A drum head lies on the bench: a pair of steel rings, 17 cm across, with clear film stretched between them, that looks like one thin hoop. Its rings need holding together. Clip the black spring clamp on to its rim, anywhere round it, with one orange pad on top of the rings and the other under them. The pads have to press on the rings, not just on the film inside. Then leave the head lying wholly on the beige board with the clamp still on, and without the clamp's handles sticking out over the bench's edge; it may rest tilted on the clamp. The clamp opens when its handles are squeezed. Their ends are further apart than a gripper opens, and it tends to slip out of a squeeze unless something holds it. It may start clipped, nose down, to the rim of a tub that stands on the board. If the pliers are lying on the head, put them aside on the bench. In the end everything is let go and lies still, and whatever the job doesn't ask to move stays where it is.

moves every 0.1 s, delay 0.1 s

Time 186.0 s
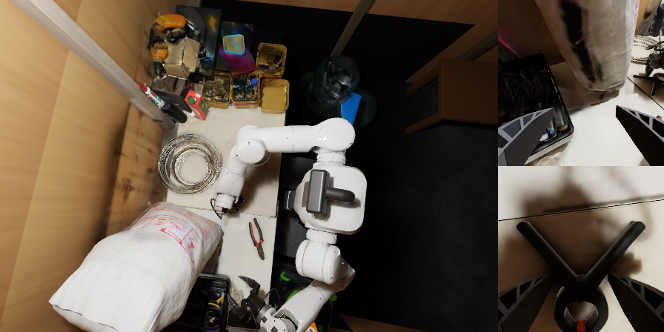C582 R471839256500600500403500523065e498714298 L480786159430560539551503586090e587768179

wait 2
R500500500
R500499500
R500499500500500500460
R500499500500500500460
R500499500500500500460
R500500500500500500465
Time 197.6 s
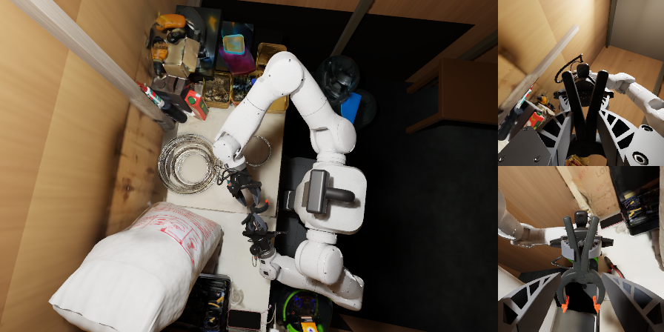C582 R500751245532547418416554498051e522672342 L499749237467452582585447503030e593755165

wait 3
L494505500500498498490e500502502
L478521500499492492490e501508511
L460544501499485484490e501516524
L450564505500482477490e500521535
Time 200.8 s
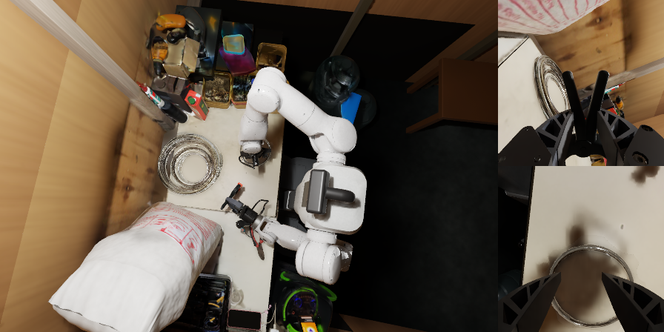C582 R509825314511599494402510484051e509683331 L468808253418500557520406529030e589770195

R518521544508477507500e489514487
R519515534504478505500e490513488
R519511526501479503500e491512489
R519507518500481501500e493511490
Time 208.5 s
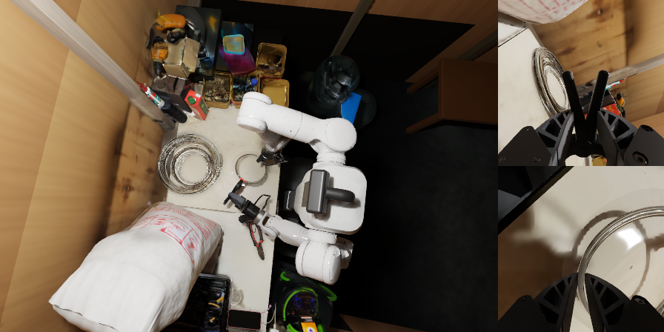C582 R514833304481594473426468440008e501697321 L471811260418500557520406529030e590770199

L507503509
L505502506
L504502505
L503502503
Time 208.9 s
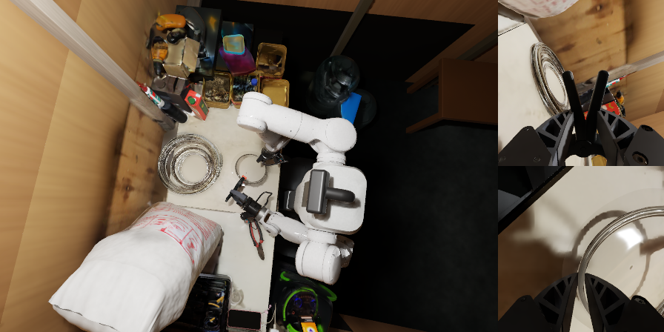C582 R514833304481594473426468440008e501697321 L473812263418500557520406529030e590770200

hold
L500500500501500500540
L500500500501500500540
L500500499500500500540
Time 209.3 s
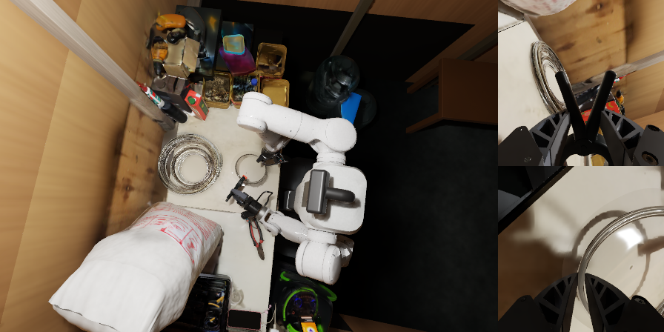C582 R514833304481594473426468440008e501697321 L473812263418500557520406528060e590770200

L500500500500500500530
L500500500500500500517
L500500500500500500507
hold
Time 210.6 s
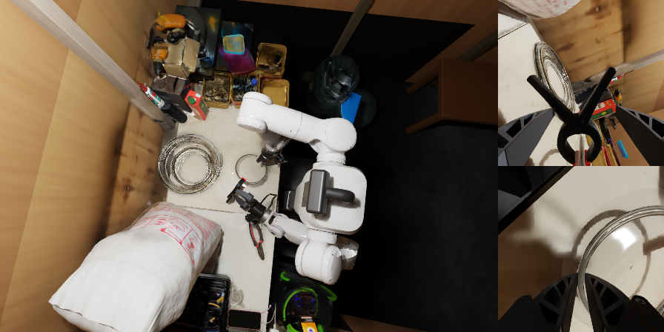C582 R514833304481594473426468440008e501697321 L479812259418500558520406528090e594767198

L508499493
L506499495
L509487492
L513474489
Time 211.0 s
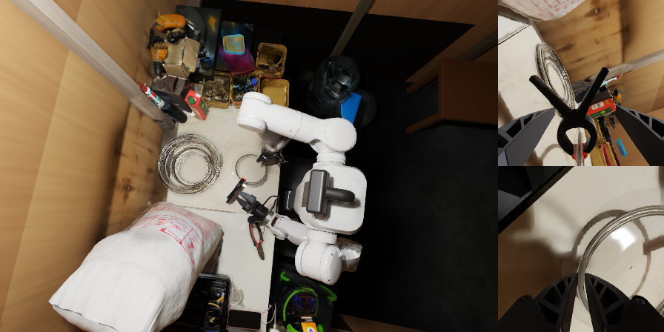C582 R514833304481594473426468440008e501697321 L482809257418499557520406528090e597764196

L510483492
L505497497
hold
hold
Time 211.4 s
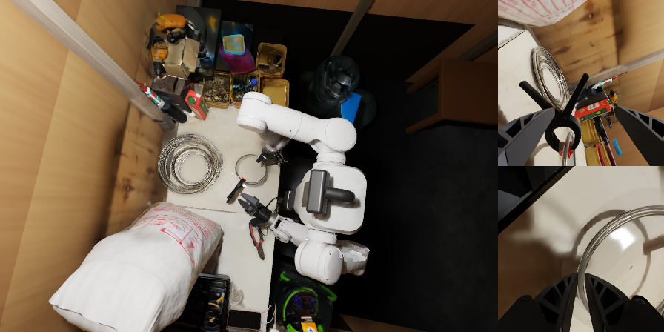C582 R514833304481594473426468440008e500696319 L485805255418500557520406528090e601761194

hold
R500504501505500496492
R500508502510499493492
R496508498510498493492
R497509499511499493492
R496508498506499496492
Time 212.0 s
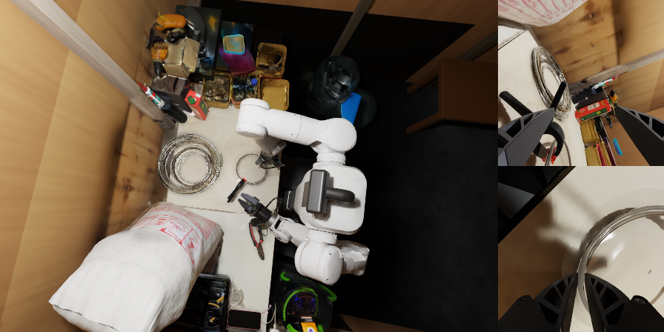C582 R516836306493599489423488437008e499696314 L485805255418500557520406528090e601761194

R496506497
R499505500
R500505500
R500503500
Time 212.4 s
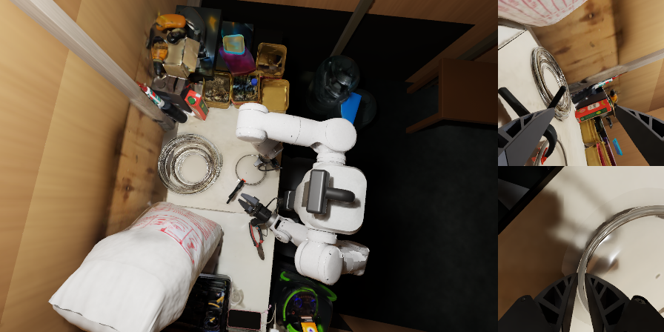C582 R515838305493599490424488436008e499697311 L485805255418500557520406528090e601761194

R500502500
R500501500500500501514
R500501500500500501514
R500501500500500500511
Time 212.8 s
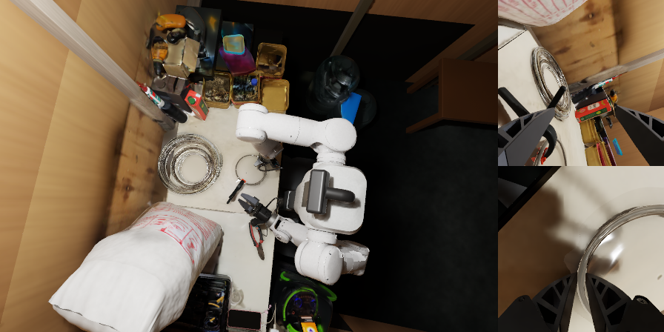C582 R515839305493599490424488436019e499698311 L485805255418500557520406528090e601761194

hold
hold
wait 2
R500490501
R501480502
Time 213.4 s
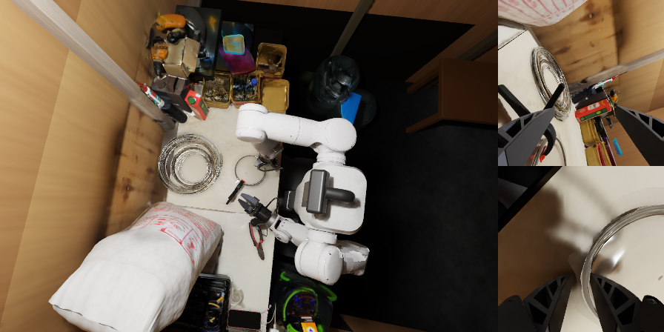C582 R515838305493599490424488436021e500695311 L485805255418500557520406528090e601761194

R502465502
R503455502
R502459502
R502467501
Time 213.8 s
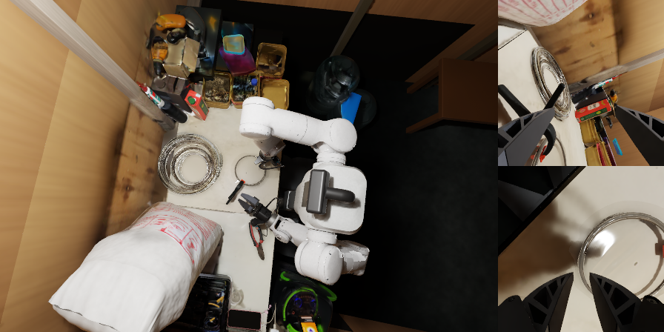C582 R515822306493599490424488436021e503682311 L485805255418500557520406528090e601761194

R502482501
R501494501
R502499500
hold
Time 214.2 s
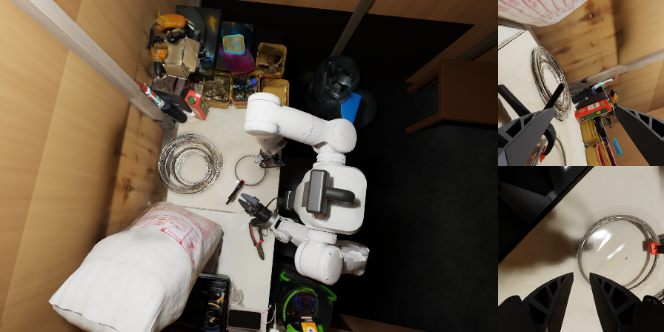C582 R515818306492599490424488436021e506675310 L485805255418500557520406528090e601761194

hold
hold
hold
hold
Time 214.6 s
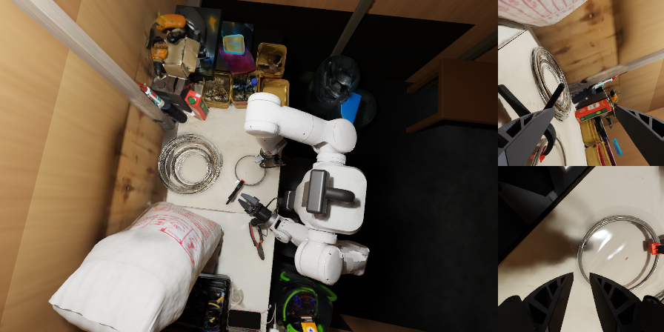C582 R515818306493599490424488436021e506675310 L485805255418500557520406528090e601761194

hold
hold
hold
hold
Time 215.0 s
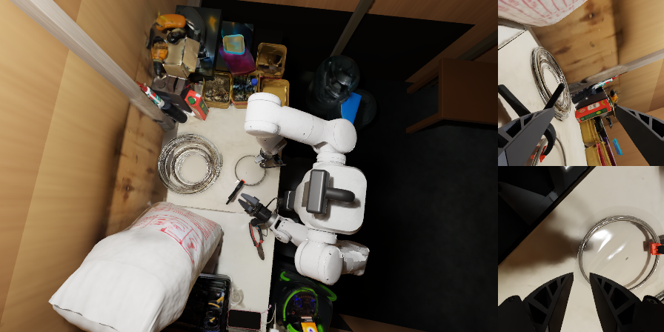C582 R515818306493599490424488436021e506675310 L485805255418500557520406528090e601761194

hold
hold
hold
hold
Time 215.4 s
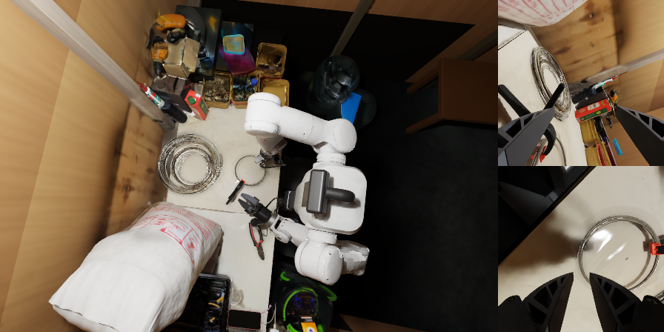C582 R515818306493599490424488436021e506675310 L485805255418500557520406528090e601761194

done
